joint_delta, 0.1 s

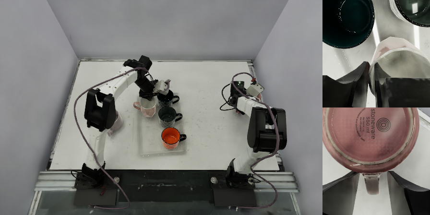R joints -4 98 54 -12 37 40, 374 -418 62, 41 -63 -66, -83 -56 2, 41. L joints -25 126 112 -67 28 75, 396 69 102, -6 -48 -87, -98 20 -4, 7. Camera -175 8 962, 51 1 -86, 0 -100 -1

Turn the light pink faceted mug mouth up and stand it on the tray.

R498504478546497485501 L502493495505501490493
